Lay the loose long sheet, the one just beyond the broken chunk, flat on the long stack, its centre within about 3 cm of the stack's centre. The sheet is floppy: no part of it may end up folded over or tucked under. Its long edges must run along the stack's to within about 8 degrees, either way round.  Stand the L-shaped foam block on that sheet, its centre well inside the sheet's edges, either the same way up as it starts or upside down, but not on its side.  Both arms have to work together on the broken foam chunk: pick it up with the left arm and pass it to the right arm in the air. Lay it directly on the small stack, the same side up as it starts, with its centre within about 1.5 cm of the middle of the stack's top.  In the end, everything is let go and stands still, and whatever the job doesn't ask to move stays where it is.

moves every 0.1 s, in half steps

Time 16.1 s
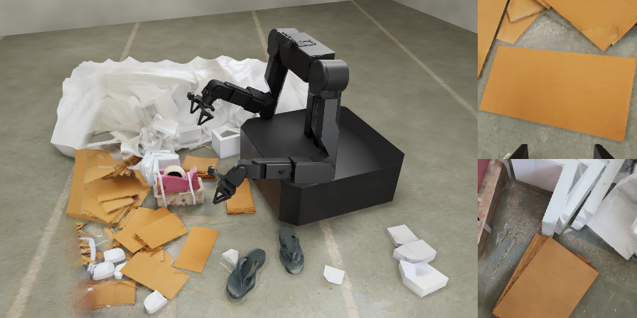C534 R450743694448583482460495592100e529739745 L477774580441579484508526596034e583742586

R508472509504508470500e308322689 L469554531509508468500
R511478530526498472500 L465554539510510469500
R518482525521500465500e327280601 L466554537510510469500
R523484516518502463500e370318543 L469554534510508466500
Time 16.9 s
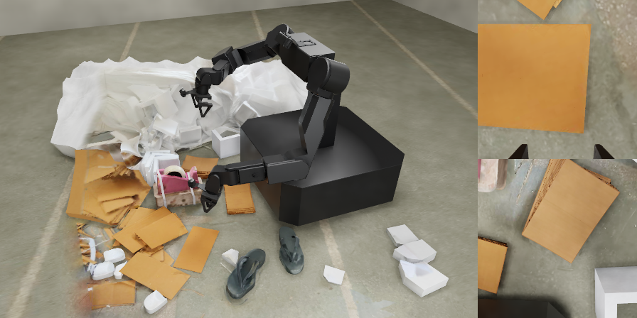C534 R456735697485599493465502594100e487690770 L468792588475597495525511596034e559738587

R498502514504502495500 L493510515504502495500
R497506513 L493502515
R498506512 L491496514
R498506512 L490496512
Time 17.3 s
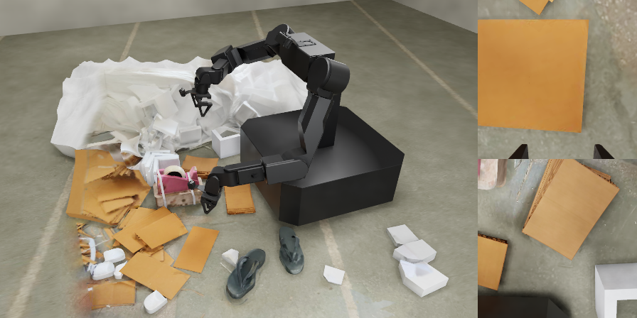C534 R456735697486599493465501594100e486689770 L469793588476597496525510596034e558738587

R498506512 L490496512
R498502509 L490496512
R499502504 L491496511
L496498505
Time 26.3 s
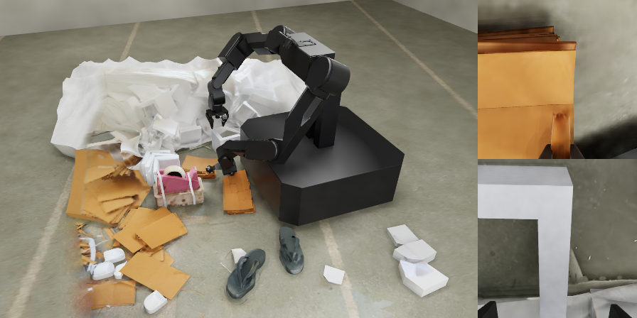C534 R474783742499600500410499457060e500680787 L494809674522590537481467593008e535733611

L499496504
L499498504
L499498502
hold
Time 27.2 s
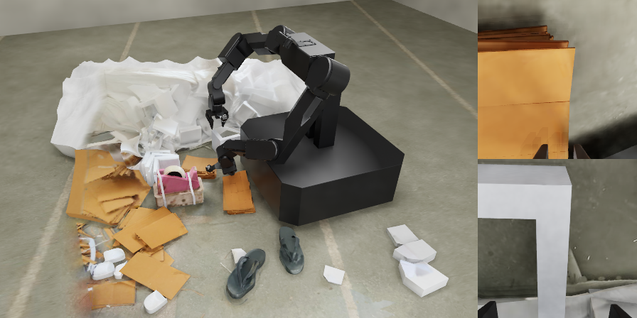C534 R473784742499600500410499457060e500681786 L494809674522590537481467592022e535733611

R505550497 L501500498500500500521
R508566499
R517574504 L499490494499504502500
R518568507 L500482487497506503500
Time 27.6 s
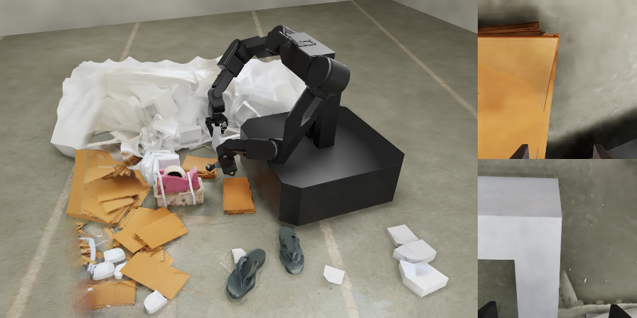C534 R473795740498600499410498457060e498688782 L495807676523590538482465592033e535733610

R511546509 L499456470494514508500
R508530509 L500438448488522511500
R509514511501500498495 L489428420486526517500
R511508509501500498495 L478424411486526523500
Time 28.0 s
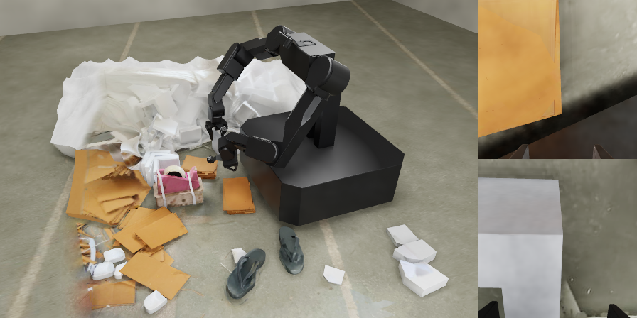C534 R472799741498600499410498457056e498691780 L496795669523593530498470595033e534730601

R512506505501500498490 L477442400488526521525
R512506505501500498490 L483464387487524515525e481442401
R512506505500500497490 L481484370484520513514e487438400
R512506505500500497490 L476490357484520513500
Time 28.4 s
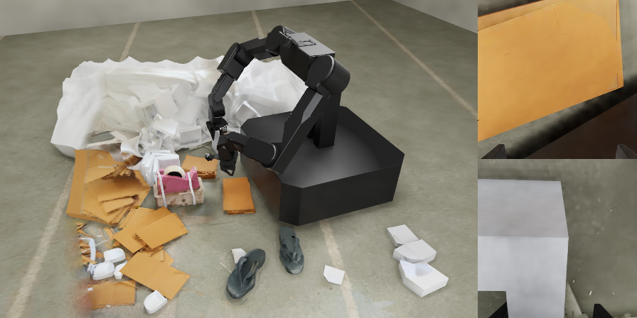C534 R473800741499600499410498457040e498691780 L494789651519596521517476595057e532721584

R509504505501500498490 L478494361487518513500
R505502504501500498490 L481494361485518511500
R497490500500500500490 L481492361484518513500
R493478499500500500490 L479490360486516514500
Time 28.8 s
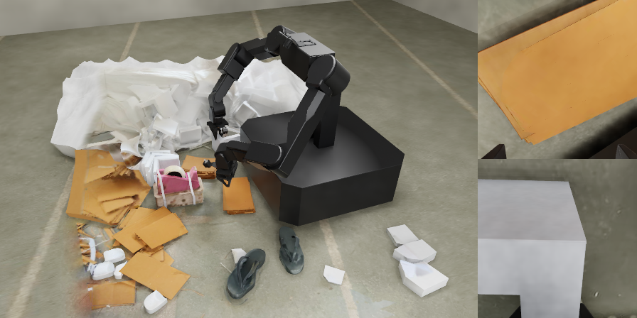C534 R474800741500600500410500456024e498691781 L492788628514598514533483593057e535712569

R482448493500500500490 L486496361484516513500e519440427
R473422485497502500490 L493504359484518513500e521442434
R454402467495502506490 L500512359483520511500
R455400454496504507491 L506520356483516511500
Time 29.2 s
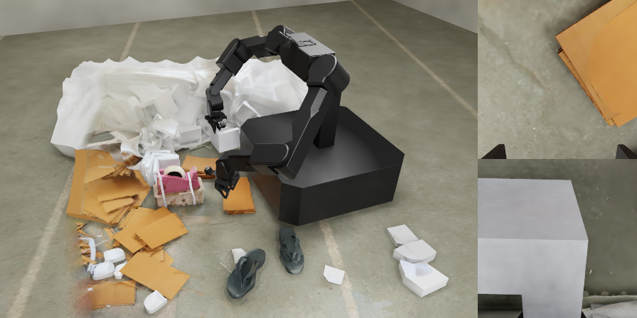C534 R472788739502600502409503458018e497686782 L491789608505600506550492586057e540704558

R472418422493506505495 L511526353482516509500
R481434404493508505495 L512524351482516509500
R489448392495508503495e487526478 L508522350483514511500e539472460
R496456371490508502505e480542465 L511522350483514511500e539476462
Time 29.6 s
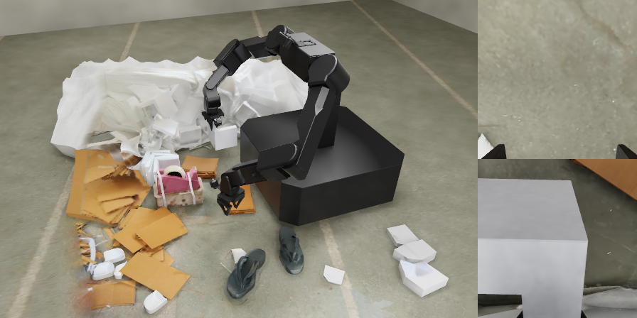C534 R469777724501600504406502466019e495687780 L493795586497600499565503576057e545699551

R504466365489510504500 L518526354484512510500
R515476379493508502500 L524528353482514509500
R523486379493508499500 L525524364483514504500
R526490376493508499500 L520518370483510504500
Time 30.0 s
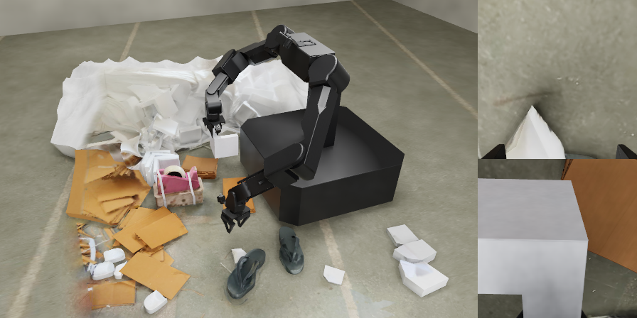C534 R472775702500600502403500476019e491697770 L497801566489599494574512566057e550696547

R529494375494506501500 L506504396486504507500
R532496378494506501500 L504496420489500504500
R536498379494506498500 L502492447492500501500
R536498382494508498500 L499490460494498501500
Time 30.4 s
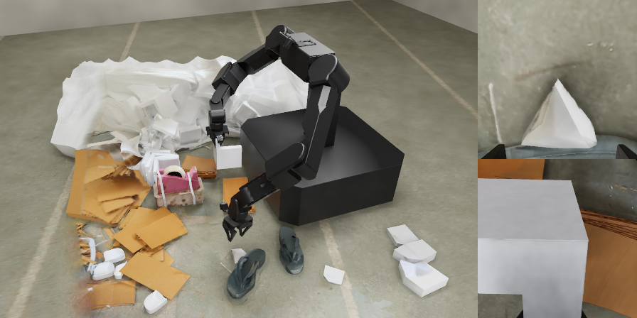C534 R477775680499600501401499483019e487708755 L498803558487599491576515563057e551695546

R537502385494508498500e474530410 L497488466495498503500e511494493
R534504388496508499500e472520406 L497488466493496502500e511496493
R528514401500504500500 L502492470496494502500
R527522400497506500500 L511500475
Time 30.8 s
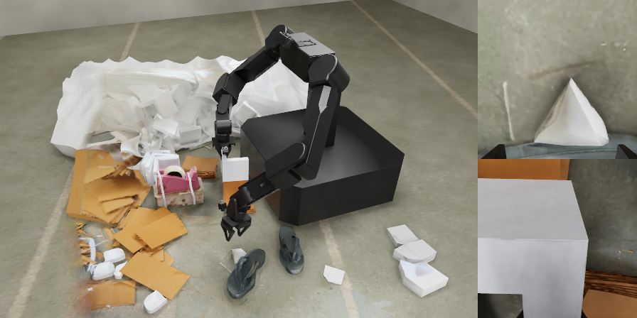C534 R485778658500600499401500489019e485715737 L496801556485598490576518563057e551695546

R528538419 L509500476
R530546436e495512425 L507500485
R522542464e490498447 L502500494
R510526482
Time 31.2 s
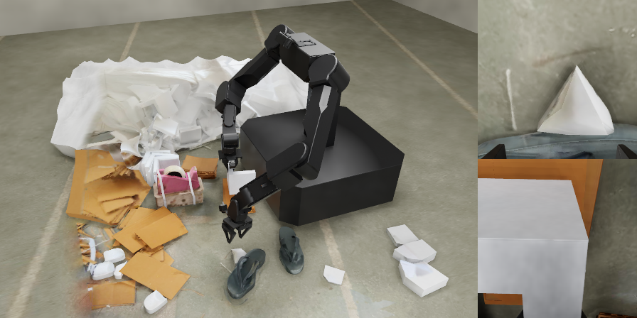C534 R492786647501600500401501489019e485719724 L497801554486598489575518564057e552694545

R487502487
R489494491
R492492494
R492492494
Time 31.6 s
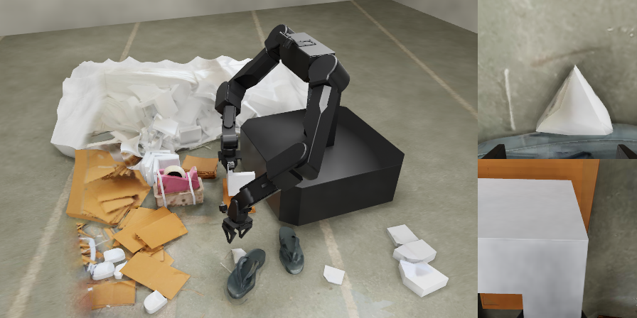C534 R491787646500600500400500490019e485719723 L497801554486598489575518564057e552694545

R491492495
R492492494
R494494495
R498496496
hold
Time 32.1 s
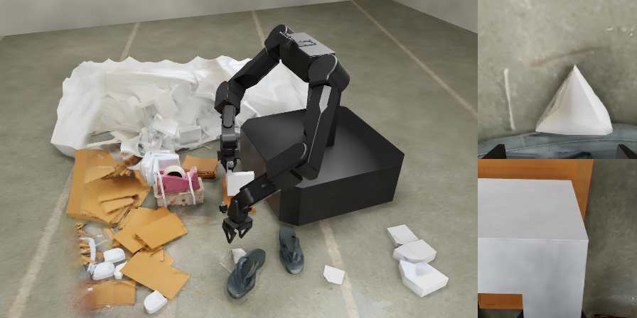C534 R491786646500600500400500490019e484718723 L497801554486598489575518564057e552695545

hold
R500500497500500500508 L497512503
R498502499 L494522508
R500508500 L490548518
R499514502e486486491 L480560533
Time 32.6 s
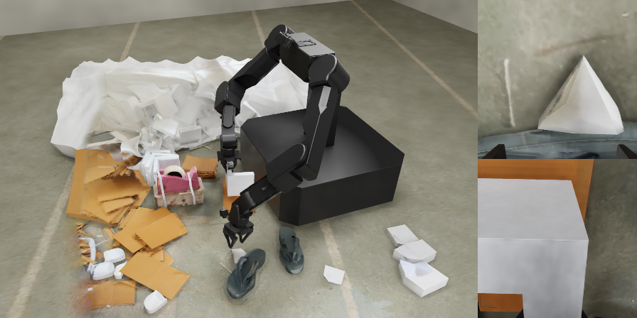C534 R491787645500600498400500491020e484718722 L498806551486598487574519565057e551697547

R500512503e483482489 L479548540
R496512507 L488540527
R499514504 L495536506
R502518507 L498538506
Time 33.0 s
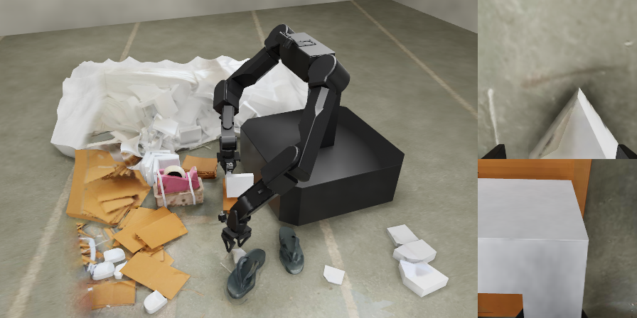C534 R490788645500600499400499491020e482716721 L496813552486598488574519565057e547702552

R503518505 L497534519501502498495
R506518505e492492491 L494528523501502498495
R505516507e491490489 L492522519501504498495
R499512507 L493520518
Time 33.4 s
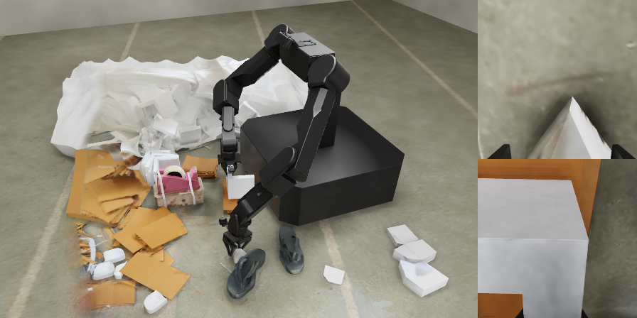C534 R491791645500600499400500490020e481715719 L497818552487598487574518565051e545705555

R496508502 L493516518
R500512503 L493516520
R500516503 L492516525
R502516504 L491516526503502500495
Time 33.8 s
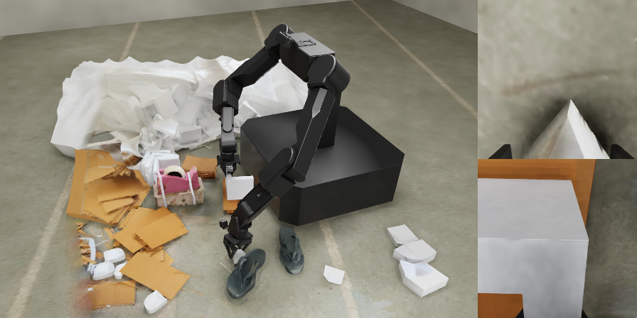C534 R490792645500600499400500491020e481715719 L498820551487598487574519565050e544706557

R505514507e495494493 L491514526503502500495
R505510507503498500525e495494493 L489510525503504500495
R502504507503498500525 L489506525503504500495
R497502503502500501515 L491506524502504501495
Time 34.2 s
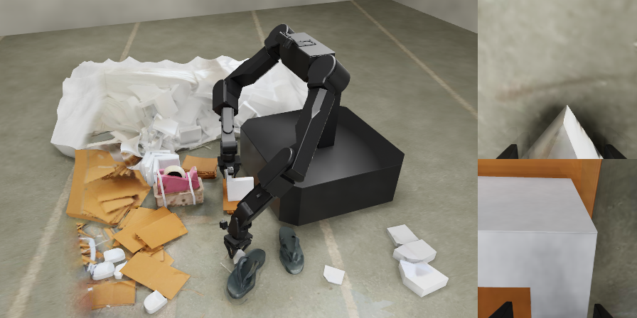C534 R491793645500600499400500490043e481714718 L498821551487598487574518565044e543707558

L489504525502504501495
L491506526503504500495
L492506525504504501495
L495504522503502500508
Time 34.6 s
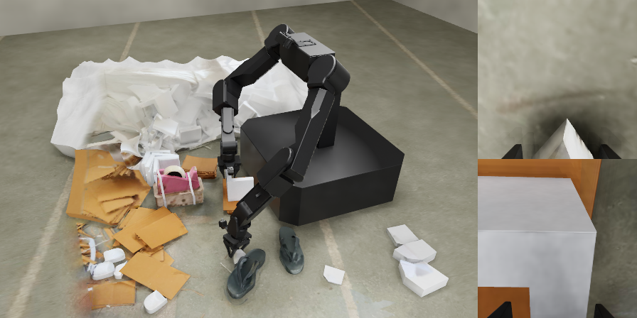C534 R491793646500600499400500490044e481714718 L496821553486598488574518565039e543707558

L501502511501502498495
L499500502502500501495
L500498497500498500495
L501498496500498500495
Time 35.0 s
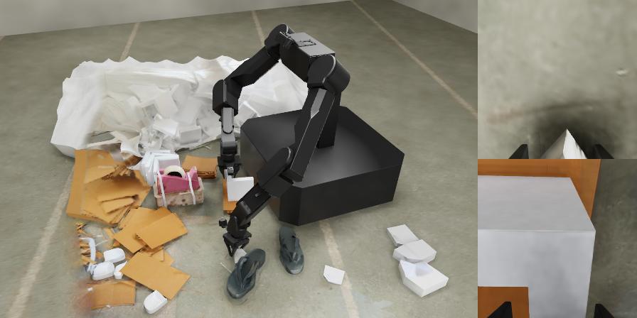C534 R491793646500600500400500490044e481714718 L497822554487598488575518564033e542708559

L500498497500500500495
L500498497499500502495
L500498497500500500495
L501498498500500500495
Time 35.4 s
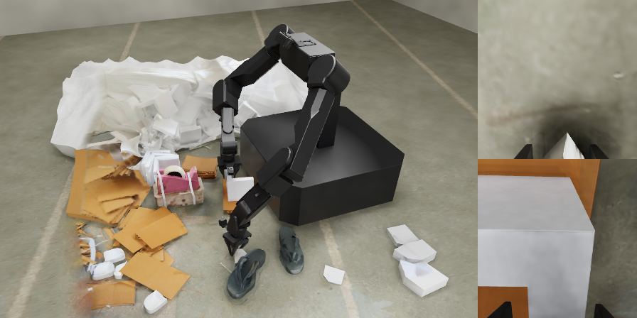C534 R490793646500600500400500490044e481714718 L496822555487598489575518564029e542708559

L499498494500498500495
L498498496500498500495
L499500494499500502495
L500500497500500500508
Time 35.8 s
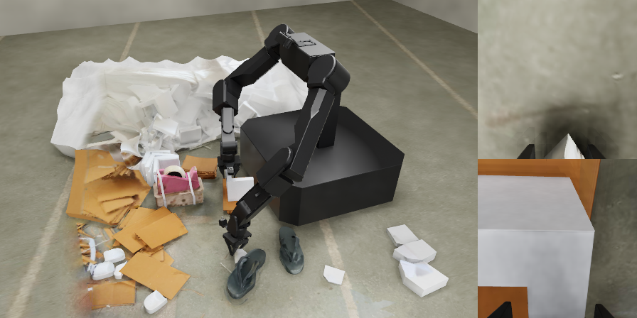C534 R490793646500600500400500490044e481714718 L496822555486598489575518564026e542708559

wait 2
L499498494
L499498494
L500498497
L498498496
R500490500 L497488500
R501480498 L496476502500496500500
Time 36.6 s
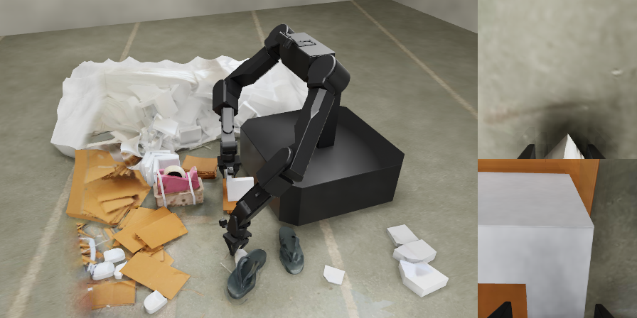C534 R490793646500600501400500491044e481714718 L497821555488599488575517564026e543707558

R500454497 L490446512505490504500
R501430496 L480416512506488505500
R493412489492500501500 L465400520510482506500
R490410494489502504500e469454521 L450396531512478510495
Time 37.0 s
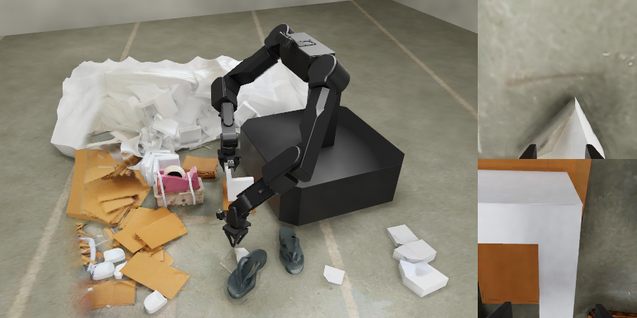C534 R490782645499600500400499491044e478711719 L496808557491599490565514575024e548701551

R488424493485504508540e472456518 L445410550515476510495
R500500500500500500540 L500500500500500500495
R500500500500500500536 L500500500500500500495
R499502507503504500516 L512498492499486492495
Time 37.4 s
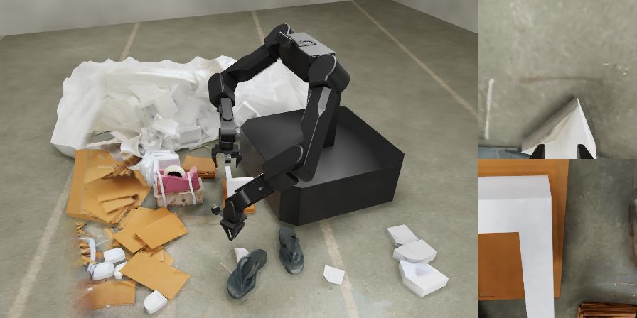C534 R488777644496600497400496494091e476707720 L494804559492599492559512580015e550699549

R504486498497498500506 L489486519505500504495
R503492500 L493494512502502504495
R500494500 L495496506500502503495
R500494500 L496496505502502501495
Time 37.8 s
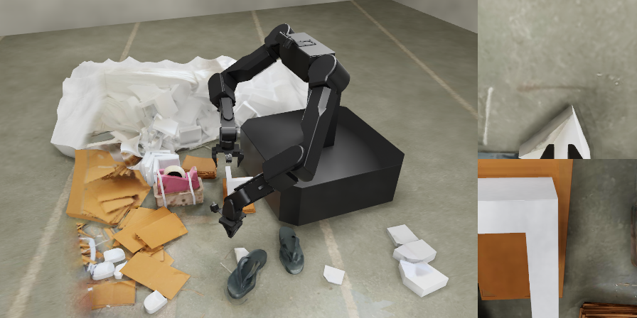C534 R489776644496600497400496494093e476707720 L493803560491599493558511580004e550699549

R500494500 L498496506502500501495
R500494500 L496496505
R497496500 L497496503
hold
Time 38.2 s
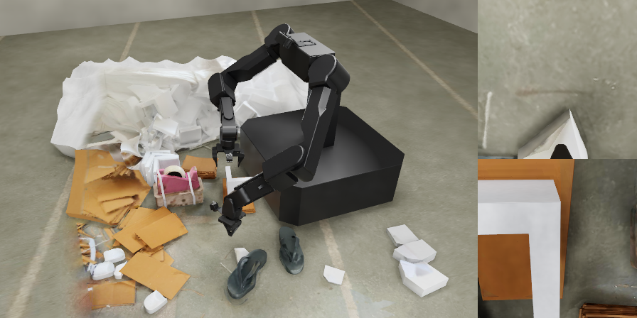C534 R489776643496600496400496493093e475706720 L492802561490599493559511580000e550699549

hold
hold
L505500491497504500540
L509502489497508500540
L523504475494518501540
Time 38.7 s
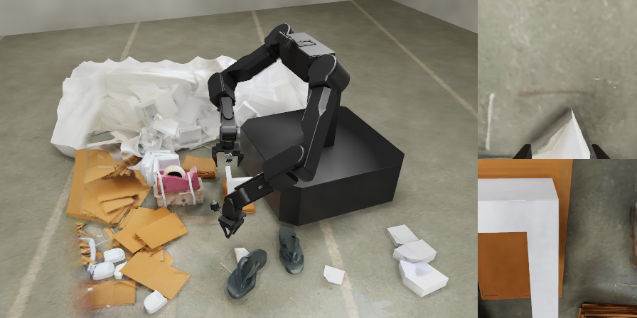C534 R489776644496600496400495493093e475706720 L493802561488599493562513577037e551699548

L535506464492526501532
L542504457490526499519
L536500457490526499508
L520498473494520501500
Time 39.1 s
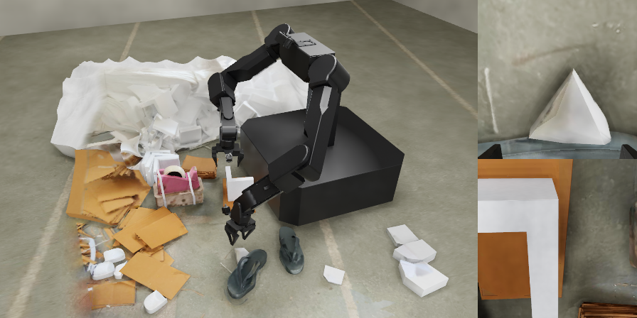C534 R489776644496600496400495493093e475706720 L501804554487599490575516564061e554697546

L508496481494512501500
L499494489496506502500
L497494495
L496494492
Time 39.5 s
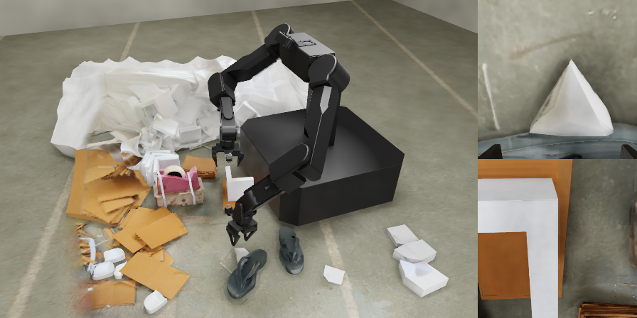C534 R489776644496600496400495493093e475706720 L502804553486598490578517560061e554696545

L496494492
L496494492
L498494493
L499498494
hold
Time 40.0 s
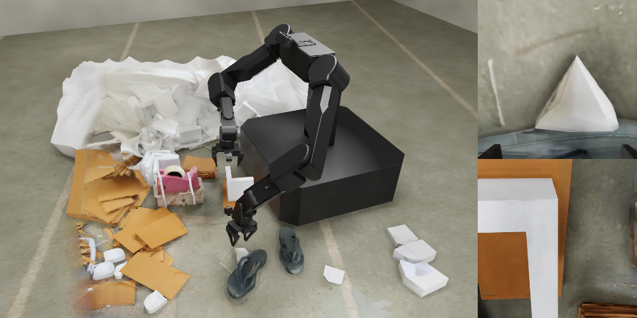C534 R488776644496600496400495493093e475706720 L501804552486598489578518560061e554695545

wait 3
L495510503
L491520508
L487542513500498497500
L483558527
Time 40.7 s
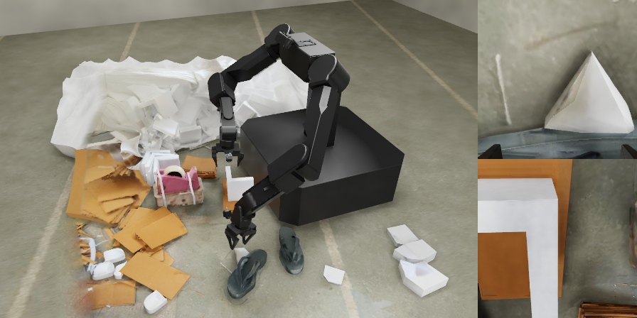C534 R488776644496600496400495493093e475706720 L499806550485598488577520561061e552697546

L489550535
L509550526
L518550513
L516548508
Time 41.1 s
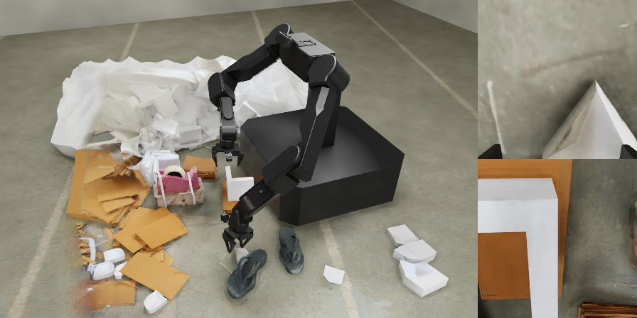C534 R488776644496600496400495493093e475706720 L498813551485598488577519561061e548701551

L512544520503500497495
L512540523503500497495
L519544521
L526546519502500494500
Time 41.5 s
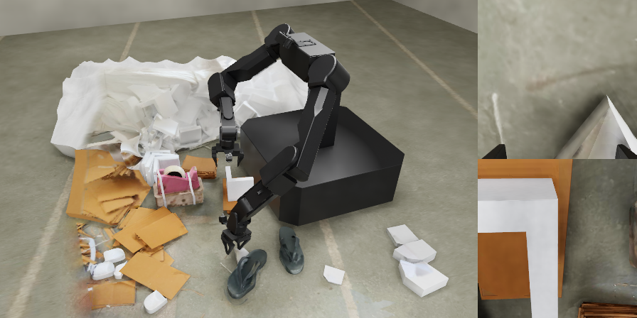C534 R488776644496600496400495493093e475706720 L495814551483598489576520562057e546703553

L530544520501500493500
L533548520499500492500
L536550520499502492500
L536552520499502492495
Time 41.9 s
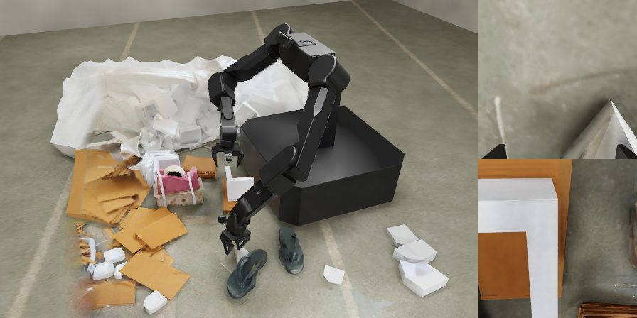C534 R488776644496600496400495493093e475706720 L494815551482598489576520562056e545703553

L539554519499500492495
L544552519499500489495
L551554527502502488495e509536521
L547546529501502490495
